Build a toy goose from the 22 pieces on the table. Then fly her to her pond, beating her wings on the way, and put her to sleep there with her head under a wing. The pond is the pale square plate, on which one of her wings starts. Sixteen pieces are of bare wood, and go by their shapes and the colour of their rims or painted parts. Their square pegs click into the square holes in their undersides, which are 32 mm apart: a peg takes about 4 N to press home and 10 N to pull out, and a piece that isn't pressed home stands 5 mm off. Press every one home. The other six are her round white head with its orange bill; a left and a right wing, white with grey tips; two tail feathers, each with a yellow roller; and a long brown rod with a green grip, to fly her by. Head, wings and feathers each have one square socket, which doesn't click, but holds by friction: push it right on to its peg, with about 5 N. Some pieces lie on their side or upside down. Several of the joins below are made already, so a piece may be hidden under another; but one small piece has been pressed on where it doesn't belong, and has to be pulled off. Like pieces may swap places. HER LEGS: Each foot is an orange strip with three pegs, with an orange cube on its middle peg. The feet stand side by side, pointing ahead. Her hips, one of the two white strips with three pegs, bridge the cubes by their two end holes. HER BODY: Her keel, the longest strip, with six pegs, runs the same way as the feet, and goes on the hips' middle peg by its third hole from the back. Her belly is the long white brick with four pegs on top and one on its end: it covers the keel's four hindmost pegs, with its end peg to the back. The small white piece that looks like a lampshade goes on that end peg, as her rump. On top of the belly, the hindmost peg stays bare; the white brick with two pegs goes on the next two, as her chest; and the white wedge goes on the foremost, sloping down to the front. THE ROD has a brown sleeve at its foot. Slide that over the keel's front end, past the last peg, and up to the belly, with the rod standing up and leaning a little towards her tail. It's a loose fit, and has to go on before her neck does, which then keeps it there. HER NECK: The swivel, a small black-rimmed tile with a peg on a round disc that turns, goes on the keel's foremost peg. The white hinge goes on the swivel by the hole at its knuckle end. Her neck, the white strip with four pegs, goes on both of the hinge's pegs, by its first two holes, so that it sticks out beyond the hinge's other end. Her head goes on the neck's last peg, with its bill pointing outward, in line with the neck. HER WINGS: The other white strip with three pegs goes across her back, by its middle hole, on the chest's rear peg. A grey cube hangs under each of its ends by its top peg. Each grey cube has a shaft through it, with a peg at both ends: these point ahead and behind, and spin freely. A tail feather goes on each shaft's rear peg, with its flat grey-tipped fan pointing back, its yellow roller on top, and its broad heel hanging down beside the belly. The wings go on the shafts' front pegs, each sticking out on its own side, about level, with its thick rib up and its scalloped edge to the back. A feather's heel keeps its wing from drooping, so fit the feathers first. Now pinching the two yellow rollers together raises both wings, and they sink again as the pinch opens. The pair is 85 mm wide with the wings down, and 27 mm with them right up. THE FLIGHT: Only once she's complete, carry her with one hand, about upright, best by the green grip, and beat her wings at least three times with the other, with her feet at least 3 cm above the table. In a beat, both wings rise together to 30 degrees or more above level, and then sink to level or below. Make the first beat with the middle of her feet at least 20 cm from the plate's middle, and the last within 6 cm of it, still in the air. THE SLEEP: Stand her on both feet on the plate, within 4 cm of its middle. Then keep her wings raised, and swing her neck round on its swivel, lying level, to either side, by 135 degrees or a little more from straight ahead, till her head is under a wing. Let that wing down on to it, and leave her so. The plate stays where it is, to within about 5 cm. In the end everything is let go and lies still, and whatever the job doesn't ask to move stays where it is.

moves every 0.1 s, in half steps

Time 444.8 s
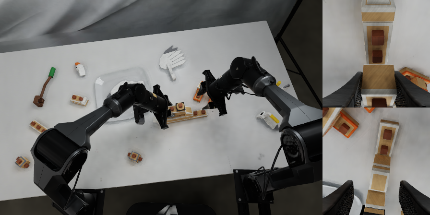C566 R528679333460592497528509404051 L500687323550586510483499599031

L494520497
L494518497
L494516497498502500490
L494516495
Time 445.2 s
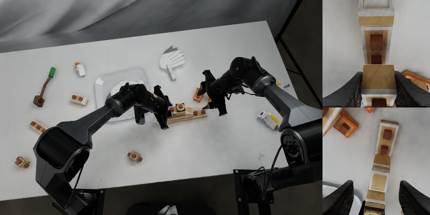C566 R528679333460592497528509404051 L500689323550586509484498599031

L494514495
L494512495
L494510495
L495510493
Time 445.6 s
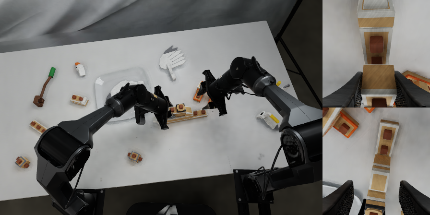C566 R528679333460592497528509404051 L500690323550586509485498599031

L493510493
L492508495
L492508495
L495506493
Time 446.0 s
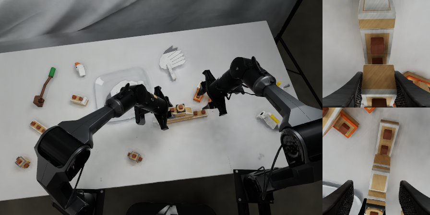C566 R528679333460592497528509404051 L500690323550586509485499599031

L494506495
L496504498
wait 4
L502500500
L506500501
L506500499
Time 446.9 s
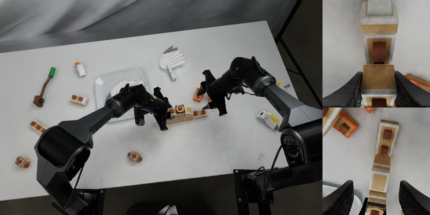C566 R528679333460592497528509404051 L500691322550586508485500599031

L504500498
L502502502
L502504504
L502506502
L502508500
L502508500
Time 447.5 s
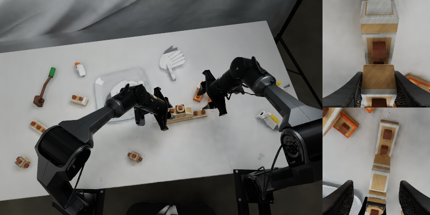C566 R528679333460592497528509404051 L500691322550586508484500599031

L500508500
L500508498
L500508498
L500508498
L500508498
L498508498
L498506498
L498506498
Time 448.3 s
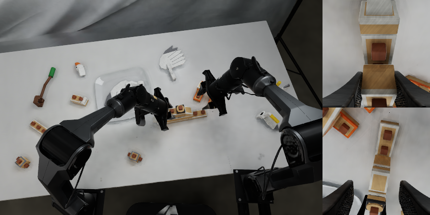C566 R528679333460592497528509404051 L500692323550586508484500599031

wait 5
L498502500
L498506502
L491524493496502504490
L484540484491504507490
L486540482493504507490
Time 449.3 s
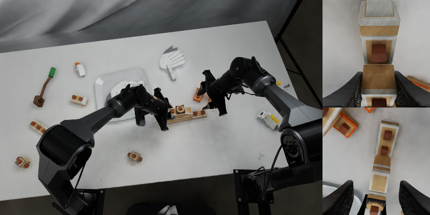C566 R528679333460592497528509404051 L500693322550586508484500599031

L482550476491506511490
L479558470487508513490
L477562467484508514490
L476566465484508514490
L476570465484508516490
